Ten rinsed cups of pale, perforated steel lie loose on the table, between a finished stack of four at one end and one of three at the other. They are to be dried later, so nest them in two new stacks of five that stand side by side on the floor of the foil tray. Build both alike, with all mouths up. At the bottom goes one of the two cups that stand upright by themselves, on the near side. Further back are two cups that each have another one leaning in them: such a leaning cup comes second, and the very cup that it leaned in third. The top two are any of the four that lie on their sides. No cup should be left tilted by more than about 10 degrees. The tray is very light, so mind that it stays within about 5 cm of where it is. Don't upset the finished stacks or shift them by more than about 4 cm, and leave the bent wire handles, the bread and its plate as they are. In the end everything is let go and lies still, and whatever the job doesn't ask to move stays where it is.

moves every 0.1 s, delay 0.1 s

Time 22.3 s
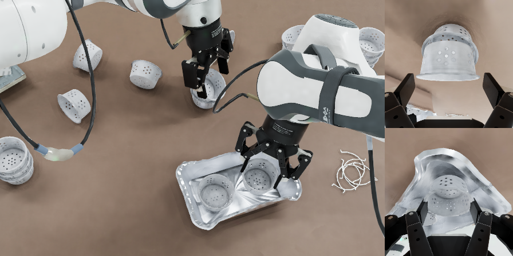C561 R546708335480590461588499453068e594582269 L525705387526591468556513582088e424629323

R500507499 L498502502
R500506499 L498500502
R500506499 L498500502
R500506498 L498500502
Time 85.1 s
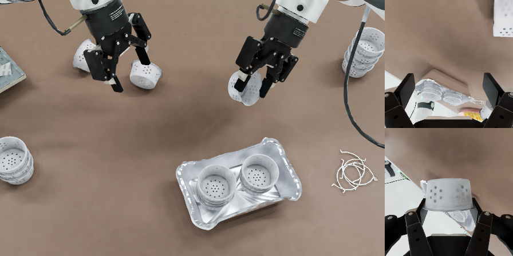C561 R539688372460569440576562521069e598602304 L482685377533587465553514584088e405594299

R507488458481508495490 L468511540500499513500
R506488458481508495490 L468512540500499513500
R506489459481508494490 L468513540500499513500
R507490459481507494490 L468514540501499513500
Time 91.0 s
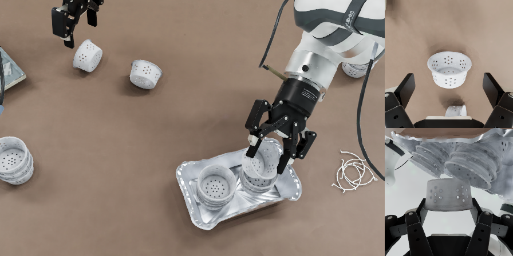C561 R544689334457537418584550479069e601597299 L451699412496598479542521588088e409612318

R506515498 L499517496
R509515497 L499517496
R512515497 L499516496
R514514495 L499514497
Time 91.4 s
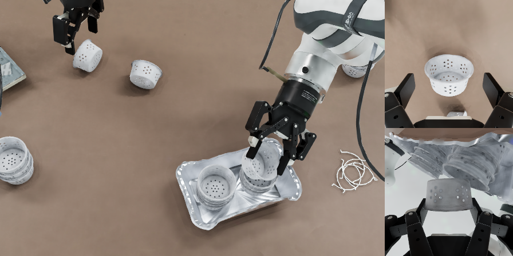C561 R545691334457536417584550478069e601597299 L450704411496598478543521588088e408612318

R516513494 L498514497
R512513495498503492490 L498513498
R507512496495506485490 L498513498
R503512497492508479490 L498512498
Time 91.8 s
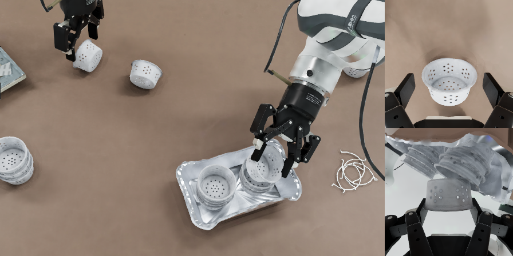C561 R548692333456535417585547475069e601597300 L450709410496598478542521588088e408612318

R500513497491509475490 L499511498
R498514498490510474490 L499510499
R497516498490510474490 L499509499
R497516499490510474490 L499506500
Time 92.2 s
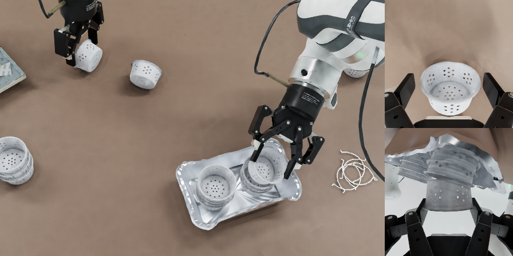C561 R547693333457536417590527465069e601597300 L450711409496598478543521588088e408612318

R497517500490511474490 L499504501
R495515502493508481490 L499502501
R493514503496506488490
R494511503498504494490
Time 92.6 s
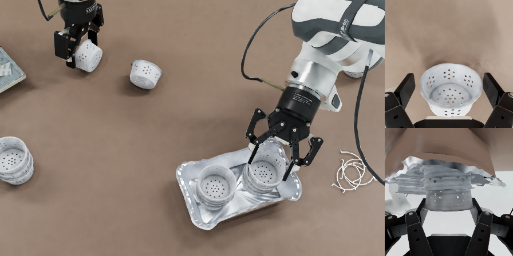C561 R547695333458537417590505457069e600598300 L450713409496598478542521588088e407612318

R495509503499503496490
R496509503499503497490
R496509503499503497490
R496509503499503497490
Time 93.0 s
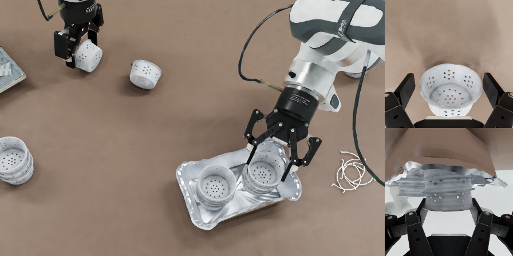C561 R546695333458537417590502456069e599598301 L449713409496598478542521588088e407612318

R496509503499503497490
R497508503
R498507501
R499505500
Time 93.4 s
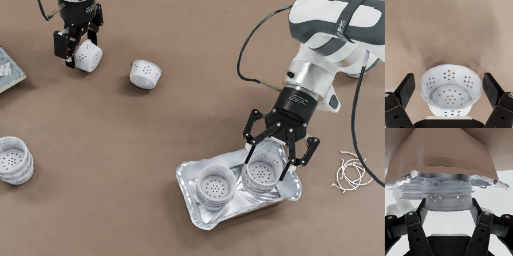C561 R545697334457538418589500454069e599599301 L449713409496598478542521588088e407612318

R500503499
R500503499
R500502499
R500502499
R500502499
R500502499
R500502499
R500502499
R500501499500499500519 L501500501500500500460
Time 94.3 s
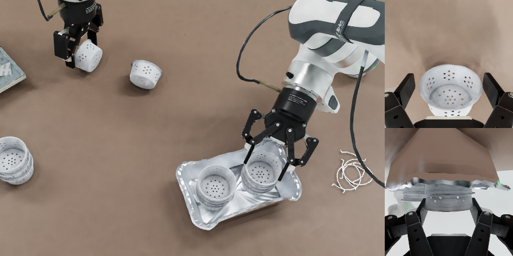C561 R545697334457537418589499454069e599599301 L449713409496598478542521588088e407612318

R500501499500499500519 L501500501500500500460
R500498499500499500519 L501500501500500500460
R501494499500499500514 L501499501500500500460
R501479503502499501500 L502485500502501501460
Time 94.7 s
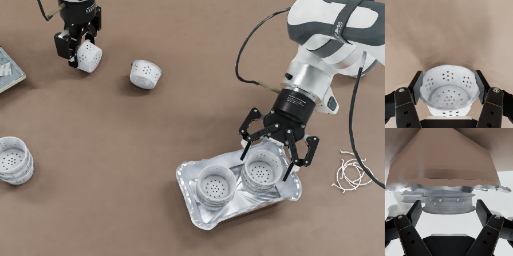C561 R545698334457537417589499454086e599599302 L449713409496598478542521588068e407611318

R501465508504500501500 L503471499504503501460
R500462522508500502500 L510462491509508501460
R500462533511500502500 L516456482514514501490
R499467542513500503500 L522459470517518503490
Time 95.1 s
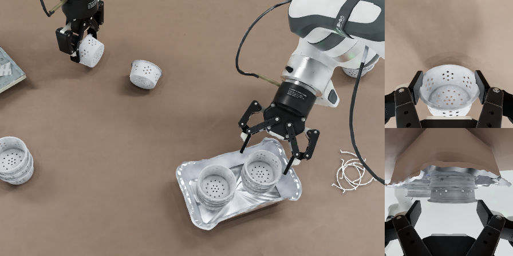C561 R544695337457540419589502454087e599599301 L452708411496599484545516588068e408609315

R498474545513500503500 L523465459517521504490
R497480547513499503500 L522472453517521506490
R496487548513498503500 L520476451517521507490
R493492550514498503500 L519480452517521508490
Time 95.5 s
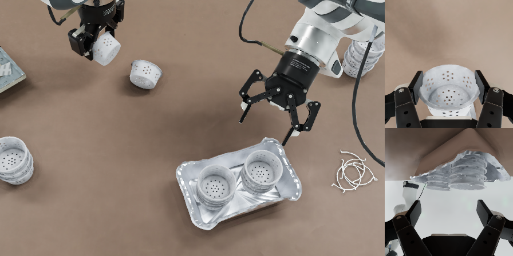C561 R543688352455550427588510453087e599599302 L463697403492600506562500579068e410596301

R491496550514497503500 L518482453517521508490
R488498549515496503500 L519483454517520509490
R486498548515495502500 L519483454517518510490
R482498547516494502500 L520484455517517511490
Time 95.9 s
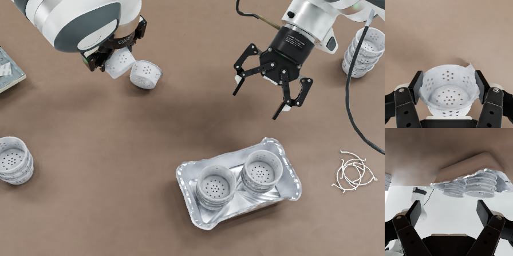C561 R539688365453557433587517453087e598603305 L471693394489597524576493565068e411589289

R479498546516494502500 L521484456517517512490
R476498543516494502500 L521484457516516512490
R474498541516494502500 L521485458516516513490
R471499538516494502500 L521485459516516514490
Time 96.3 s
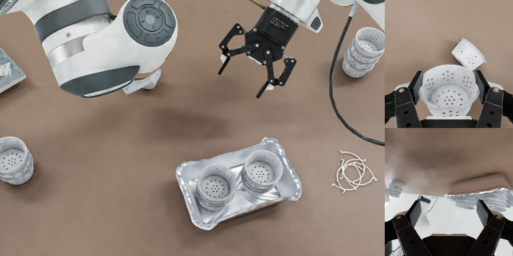C561 R532689377453566441587524457087e595608309 L481689383485589543587491548068e412585279

R468499536516494502500 L521486460517515514490
R466499533516494502500 L520486461516514515490
R464499531516494502500 L518486461516513517490
R463499528517494502500 L517485462516512518490
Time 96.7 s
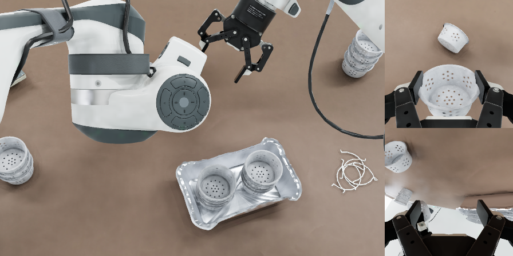C561 R521691387453573450588530462087e590613312 L492686373485579560595495531068e414583272

R462499526517494502500 L518484463517511519490
R461500522517494501500 L519485464517511519490
R461500520516494501500 L520486465517510520490
R460502519516494501500 L522490466516509520490
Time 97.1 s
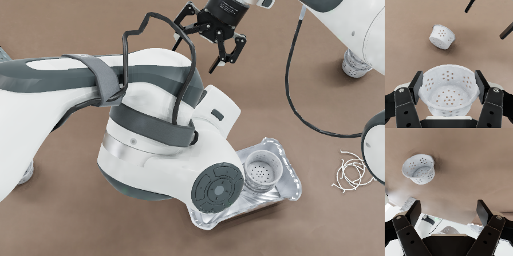C561 R508693394454579460588536469087e584616314 L500682362482564575598507518068e417583269

R460503518516494501500 L524494467516509521490
R463510516513495501500 L527497469515508521490
R467516513510495501500 L530498470515507521490
R480511511507496501500 L531499471514505521490
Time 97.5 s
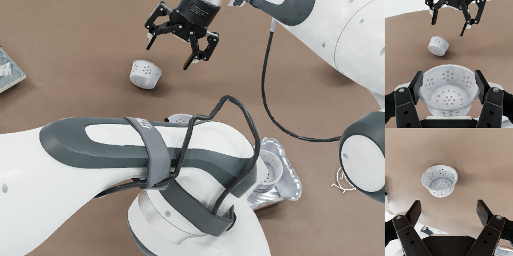C561 R493698398455584469589539476087e578620314 L509678349480543588596526509068e423586271

R492504510505497501500 L532500471514504521490
R501495510504497500500 L522502481509502516490
R505488509504497500500 L520503483507501516490
R505486508504497500500 L517501487507501516490
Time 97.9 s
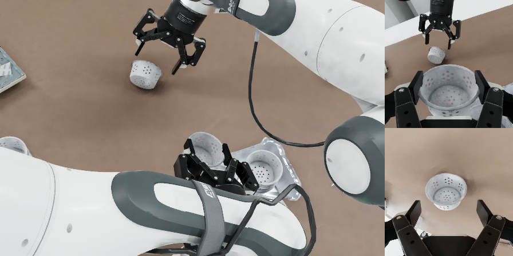C561 R490703399455584471589540477087e575624315 L518679340480528594592538508068e433592276

R505487506503497500500 L515498488507500516490
R504489503502497500500 L512499489506500513490
R504493499 L508504492503499510490
R503496498 L503506497502499507490
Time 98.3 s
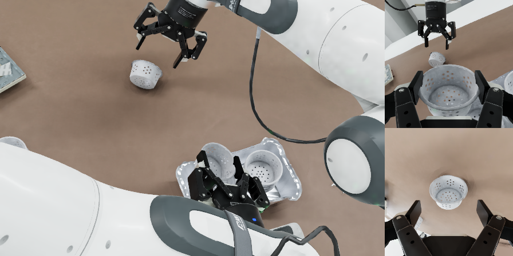C561 R491700401456585473589540480087e575624315 L523680335480520596588546509068e440596279

R503499498 L500506500501498506490
R502500498 L499505501501498505490
R501500498 L499504500501498505490
L499504499501498504490
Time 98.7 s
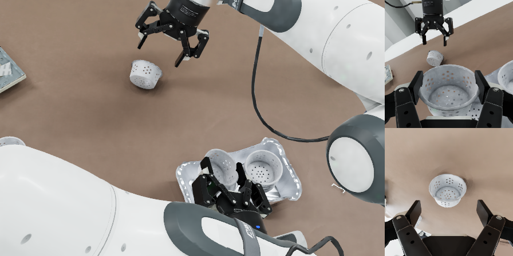C561 R492699401456585472590540481087e576624315 L524683335480520596588548509068e442599280

L499505498502498504490
L499503499502498504490
L498501500502498503490
L497499501502498503490e505502497
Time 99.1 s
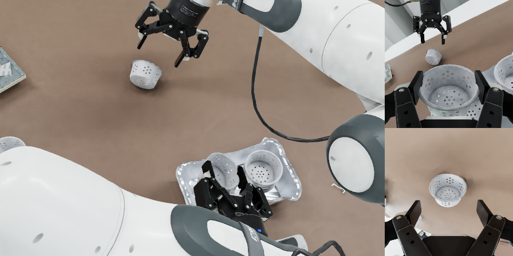C561 R491699401456585472589540481087e576624315 L525685334480520596587549509068e444600280

L496497501502498503490
L496496501502498502490
L496496500501498502490
L495496500
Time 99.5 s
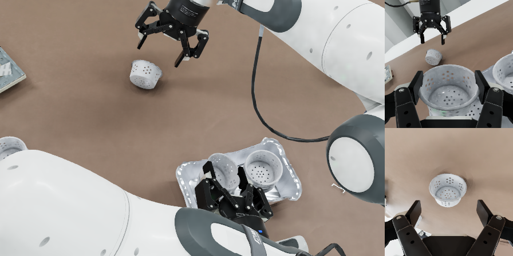C561 R491699401456585472589540481087e576624315 L525685334479518596587549509068e445601280

L496497500
L496499500
L497500499
L498500499
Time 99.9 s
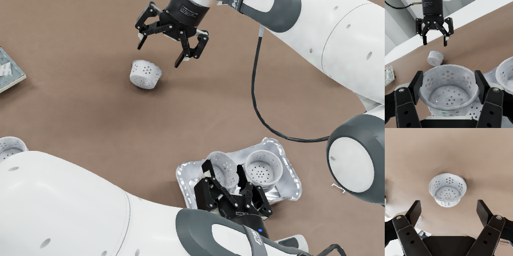C561 R491700401456585472590540481087e576624315 L524684335478517596586549511068e445601280

L498500498
L498501498
L498500499
hold
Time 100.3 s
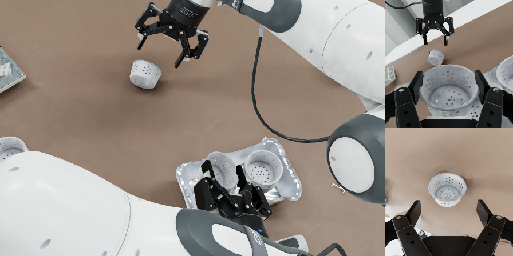C561 R491699400456585472590540481087e576623315 L524685334478517596586550511068e445601280

hold
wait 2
R497505501 L500504500502500501490
R495510501 L500508500503500501490
R492514501 L503510501503500501490
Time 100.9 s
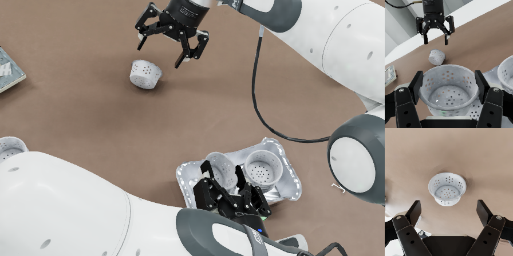C561 R491700400456585471590540481087e576623315 L523685334477517596585551512068e445601280

R490517502 L507513501
R489519503 L511512502
R488520504 L514510503
R488520505 L516508505
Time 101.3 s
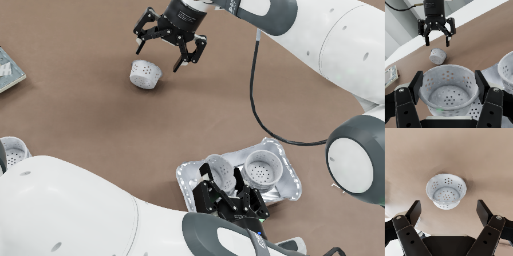C561 R490703399456585471590540481087e576624315 L523687334476516596584552513068e447602280

R488520505 L518507505
R488519506 L514507505504501492490
R488518506 L510506504507500485490
R489516507 L506507504509499479490
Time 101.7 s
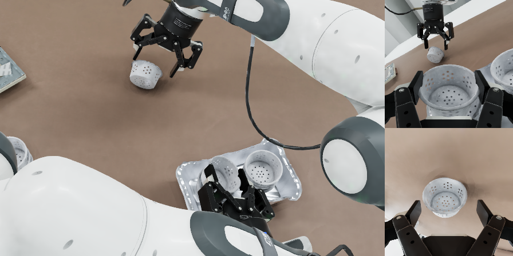C561 R489708399456585471590539480087e574626316 L526688334475517595587548514068e449604280

R489515507 L504507503510499476490
R489514508 L503508503510499475490
R489513508 L502508502510499475490
R490510509 L501509502510499474490
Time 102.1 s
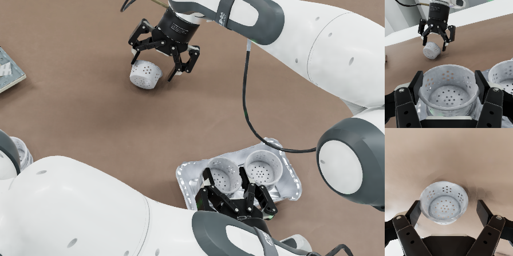C561 R488710398457585471590539480087e574627316 L525689334474517595594528520068e450605281

R491507509 L500510502510499474490
R492505510 L498509500508500481490
R492504510 L497508499506501489490
R492505509 L497507499504502494490
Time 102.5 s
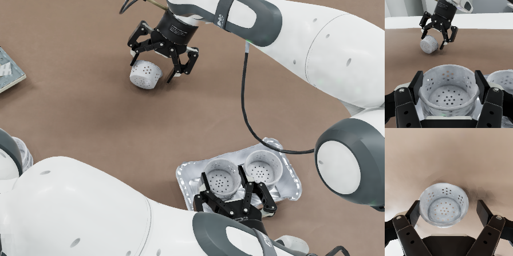C561 R487711398457585471590539480087e573628317 L524691334474517595597506525068e450605281

R493504509 L499506499503503496490
R494500509 L500505500503503497490
R496496509 L501504500503503497490
R499493507 L501503501503503498490
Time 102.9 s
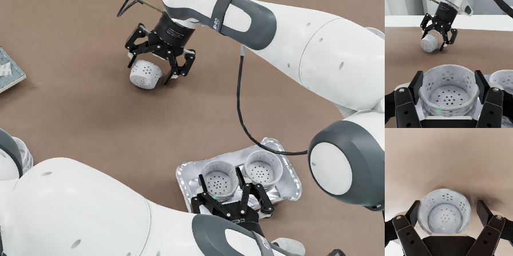C561 R485714399456585471590540481087e572631317 L523692334475516595597504525068e450605281

R500494503 L502503501503503498490
R502496499 L502502501502503498490
R502498497 L502502501
R502499496 L502501501
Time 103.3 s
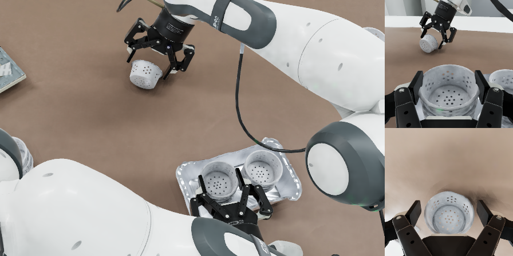C561 R485713402455585473589541481087e572632318 L523692333476515596597502524068e450605281

R502499497 L502501501
R502499497 L501501501
R501499498 L501502501
R501499498
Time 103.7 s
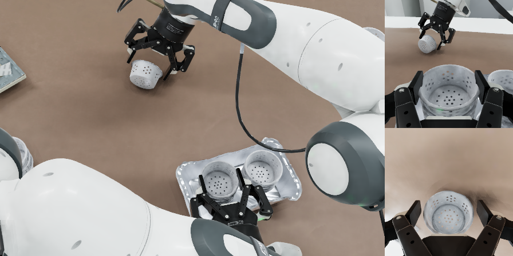C561 R485713401456585472589540481087e572632318 L524692333477514596597501523068e450605281

R501499498
R501499498
R501499498
R501499498
R501499498
R501499498
R501500498
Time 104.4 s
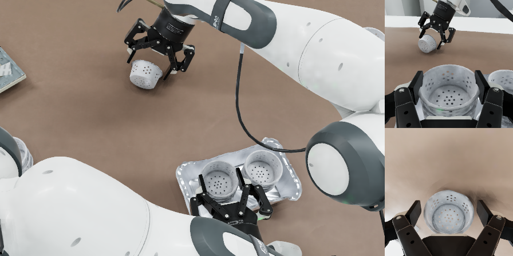C561 R485713401456585472590540481087e572632318 L524692334477515596597501523068e450606282

hold
hold
hold
hold
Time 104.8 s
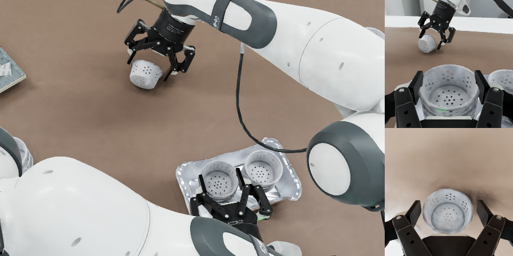C561 R485712400456585472590540481087e572631317 L524692334477515596597501523068e450606282

hold
hold
R500500502500500501460 L501500500500500500520
R500500502500500501460 L501500500500500500520
R499500502500500501460 L501497500500500500520
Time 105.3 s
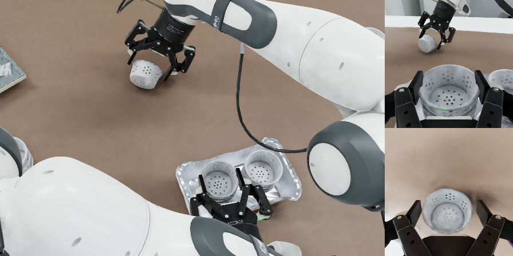C561 R485713400456585472590540481079e572631317 L524693334477515596597501523071e450606282

R499500502500500501460 L500492501500499500514
R500485501502500502460 L499478501
R501471500503499503460 L498466501499499500500
R508461492507497507460 L491457499494499499500
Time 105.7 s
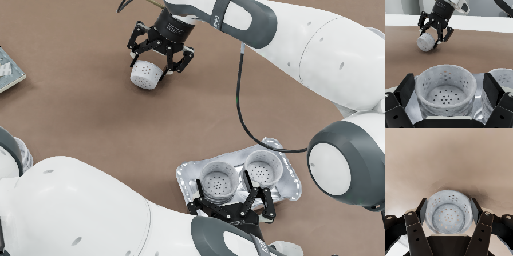C561 R485712401456585472590540481070e573630317 L525692334478516596597500522088e449605282

R516457483510494510490 L482451497490499499500
R524461471512492512490 L468454493486499498500
R531466461512491513490 L457458490486499498500
R536472455513491513490 L447467487486500499500
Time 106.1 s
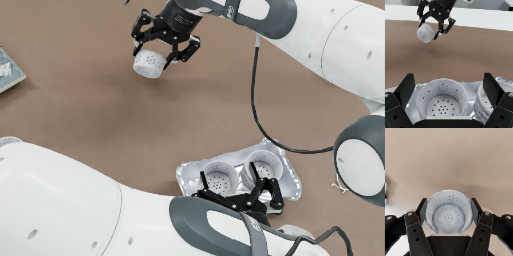C561 R488701400451585480587548490070e578617312 L525683333479527594597499523088e441598279

R537476453514492513490 L441474485487500499500
R538479453515492512490 L439480484487499499500
R538480455516493512490 L437483485488499499500
R537481456516493511490 L437485485488499499500
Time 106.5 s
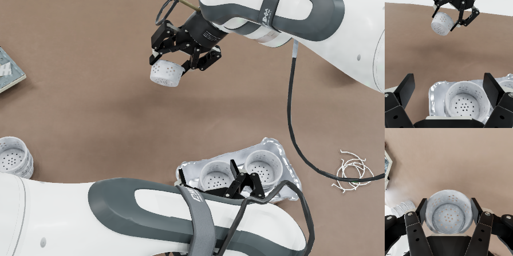C561 R499693388441580489580559506070e588598297 L513678330481546587598500522088e424586266

R537481459517493511490 L437486485488499499500
R536481460517494510490 L449487489493498499500
R535480462518494510490 L462487493498498500500
R534480463519494510490 L473490495
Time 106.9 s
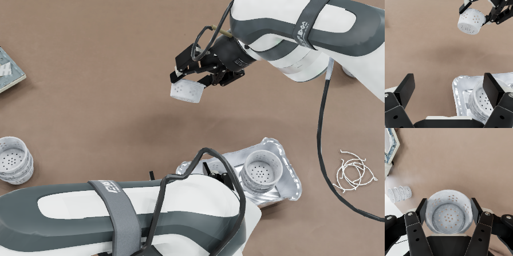C561 R508690378435576496574564520070e592588284 L503676328482554582598500521088e414581253

R533479464519494510490 L481496495
R533479464520495510490 L484498496498498501500
R533479465520495510490 L485498496498498501500
R532478465520495509490 L487495498
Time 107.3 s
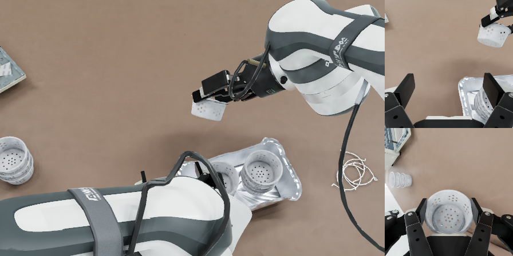C561 R519687366428569506566565537070e594581265 L500676327481555582598501522088e411581249

R532477465520494510490 L490494498
R531475465520494510490 L494494498
R530475466521494511490 L497497498
R529475466521495511490 L500499498
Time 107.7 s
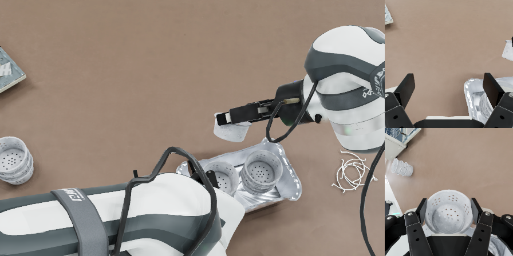C561 R529686357425564513561561550070e594579251 L497674327480554582597501523088e409580246

R528476467521495511490 L501502499
R517477477516497509490 L502503499
R514478480515497509490 L502503500
R510479483515497508490 L502503500
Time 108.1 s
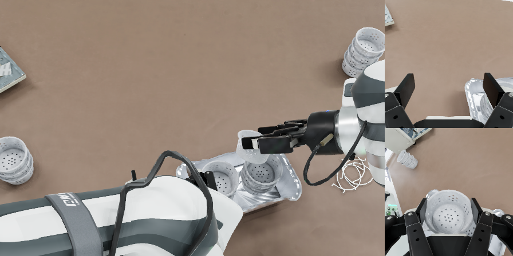C561 R538685347421558520556556561070e594579237 L497674327481554582597501522088e408580245

R509480485515497508490 L502502500
R506480489512498508490 L502503500
R502484494509499507490 L502503500
R499487498507499506490 L502503500
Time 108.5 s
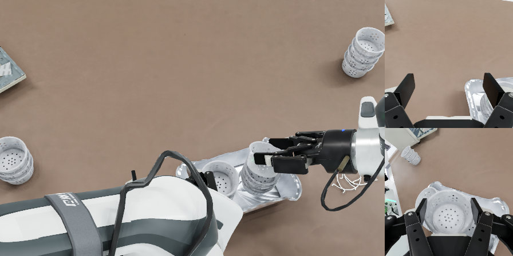C561 R543686341419554523553551567070e595580230 L497674327481554582597501522088e408580245

R496489502506499506490 L502503500
R495490504505499506490 L502502500
R495489505505500506490 L502501501
R495490506505500505490 L502500501
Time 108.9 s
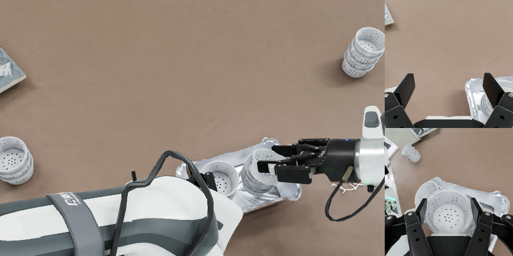C561 R545688338419553524553550568070e595581228 L497675327480554582597502522088e408580246

R495491507505500505490 L502499501
R495491507505499505490 L502498501
R495491507504499505490 L502498501
R495490507504499505490 L502498501
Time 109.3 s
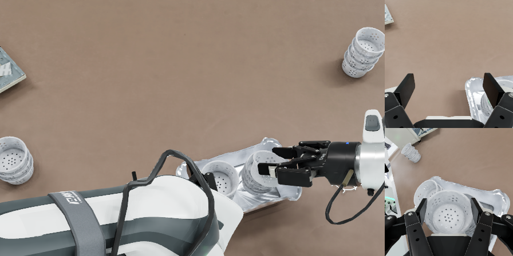C561 R545689338418552524553550569070e595581228 L497675327480555581597502522088e409580246

R494490508504500505490
R493489508504500505490
R493489508503499505490
R494490508503499504490
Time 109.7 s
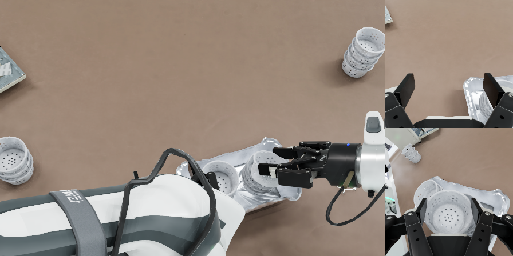C561 R545688338417551525552550570070e595581228 L498675327481555581597501522088e409580246

R496492508502500503490
R497494508
R497496506
R498498505
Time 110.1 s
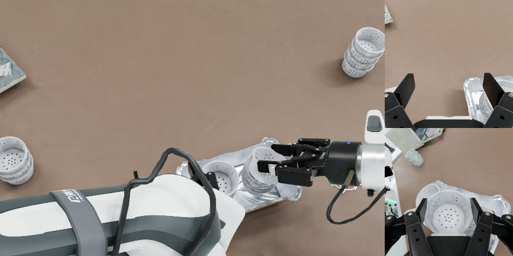C561 R544686339416548526551549571069e595581228 L498675327481555581597501522088e409580246

R499499503
hold
hold
hold
